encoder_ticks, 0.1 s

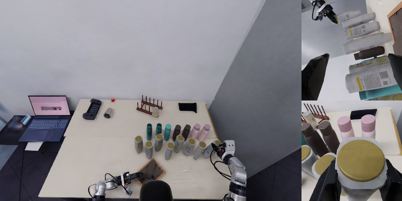R joints -20 -76 -25 17 62 51 31, 342 -375 221, 91 16 -39, 11 -98 -15, 36. L joints -9 46 7 -6 78 -71 28, 219 75 124, 25 -97 -2, 27 9 -96, 76. Camera -43 44 1009, 69 -4 -72, -4 -100 2
1819,1180,1762,2243,2755,2631,2404,36,1946,2573,2123,1982,2937,1239,2371,76

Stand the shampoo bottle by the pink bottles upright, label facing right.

1756,1192,1834,2262,2720,2605,2327,15,1946,2573,2123,1982,2937,1240,2371,76
